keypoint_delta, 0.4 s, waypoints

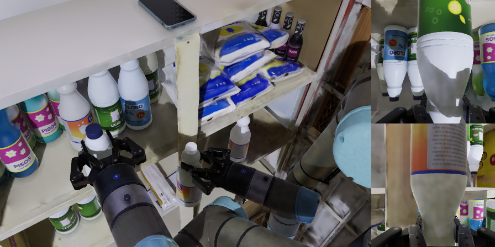R 9 694 501, -88 7 47, -47 -1 -88, 43. L -177 506 409, -47 17 87, -88 0 -48, 48. Camera 712, 0 74 67, 100 0 0

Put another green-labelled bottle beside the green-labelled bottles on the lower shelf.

R557575540550501534572501615 L479663487527501512457501477
